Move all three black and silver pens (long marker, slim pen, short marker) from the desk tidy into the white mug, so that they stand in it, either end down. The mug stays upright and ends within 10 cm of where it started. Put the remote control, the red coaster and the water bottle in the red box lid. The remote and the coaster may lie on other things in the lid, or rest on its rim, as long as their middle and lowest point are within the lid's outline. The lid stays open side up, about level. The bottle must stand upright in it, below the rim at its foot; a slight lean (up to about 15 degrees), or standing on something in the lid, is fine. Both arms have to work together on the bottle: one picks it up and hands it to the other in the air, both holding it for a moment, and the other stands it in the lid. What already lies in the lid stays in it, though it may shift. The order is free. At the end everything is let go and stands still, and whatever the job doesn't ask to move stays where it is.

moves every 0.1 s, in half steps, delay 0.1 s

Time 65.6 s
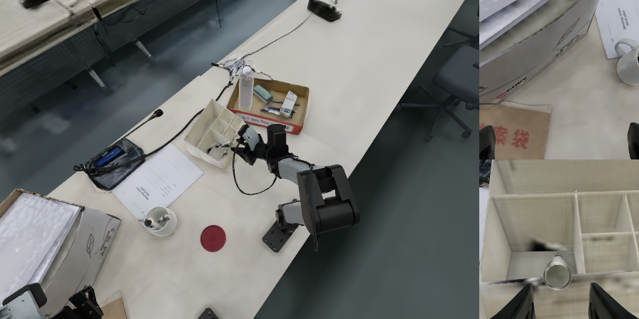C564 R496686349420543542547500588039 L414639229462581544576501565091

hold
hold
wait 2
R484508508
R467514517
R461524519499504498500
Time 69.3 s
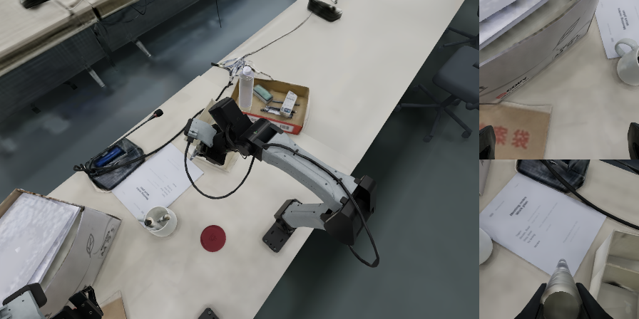C564 R468651319432573510513498599020 L414639229462581544576501565092

R446498451500484474490
R447500448498484476490
R445502450498484476490
R445506447498484476490
R445508447498484476490
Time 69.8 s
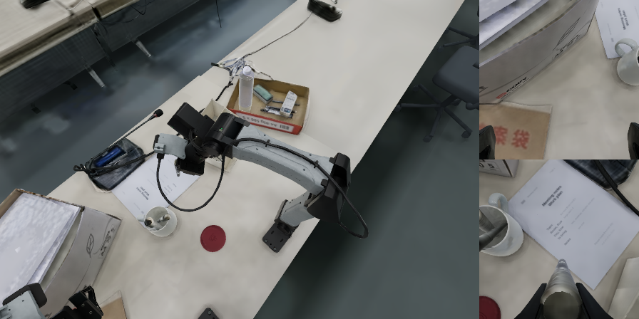C564 R456651307446584499497500600020 L414639229462581544576501565092

R444510445496482477490
R444512445496482477490
R445514447498482478490
R451514450498484478490
R462512464497488484490
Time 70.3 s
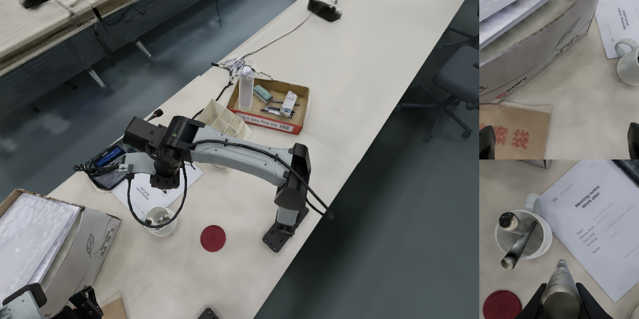C564 R445652294461592489483504598020 L414639229462581544576501565092

R469512472498490488490
R477510475498492488490
R478510474498492488490
R481512477498492488490
R483512483499494490490
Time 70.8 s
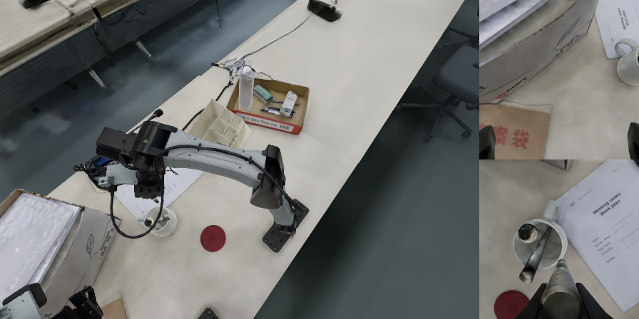C564 R439653288468594486477507597020 L414639229462581544576501565092

R487512485498494491490
R488512486499494493490
R491512486498494491490
R490514485498494491490
R493514488499494493490
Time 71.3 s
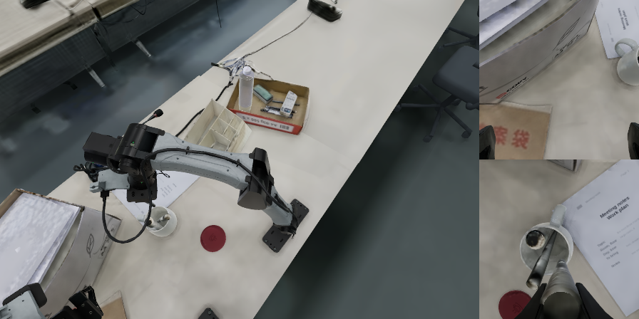C564 R436653286472595485475508596020 L414639229462581544576501565092

R497512490499496493490
R501510494499496496490
R500510497
R502512499
R502512496
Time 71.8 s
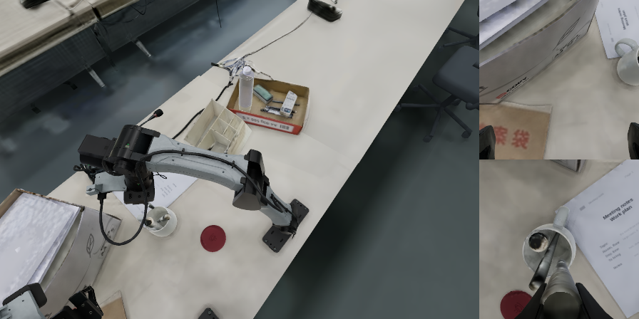C564 R436653285473595484474509596020 L414639229462581544576501565092

R502512496
R502512499
R502512499
R503512497
R502510499
R500504497
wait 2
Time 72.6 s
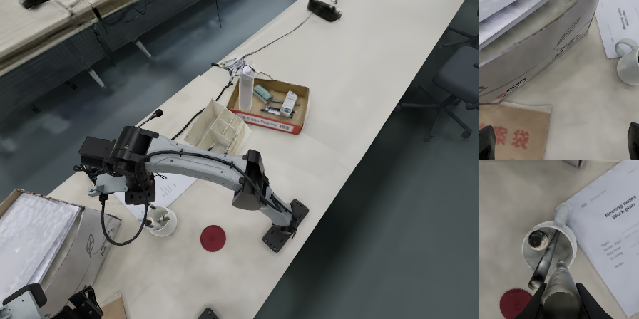C564 R436654285475595484473509596020 L414639229462581544576501565092

hold
R500530497500502500490
R502558496500504503490
R515552496
R523534496501506504490
R517522499502506509490
R517520499502508509490
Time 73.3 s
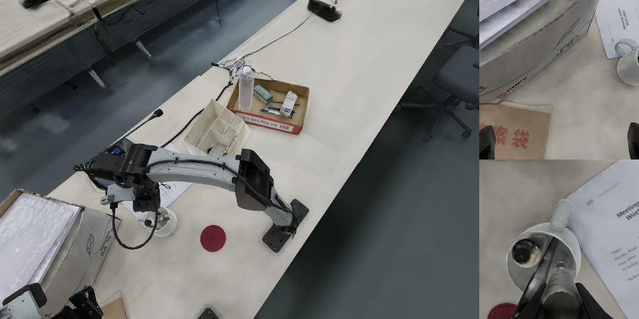C564 R435672284476596483473510596019 L414639229462581544576501565092

R516528500501506504490
R514532501503506503490
R511510501502506506490
R510486502502506506490
R504466505504506507490
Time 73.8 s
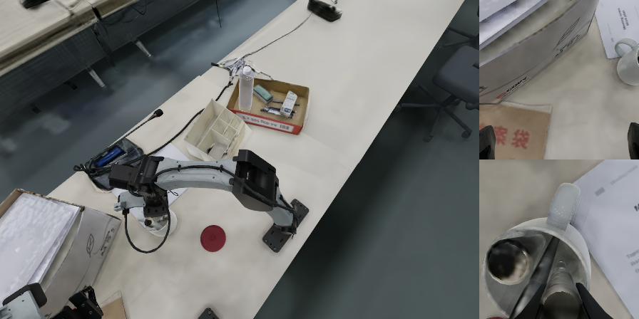C564 R437683283478596483474511596019 L414639229462581544576501565092

R499460506503506510490
R499462506503506510514
R499462506503506510514
R499470506504504507511
R501486504
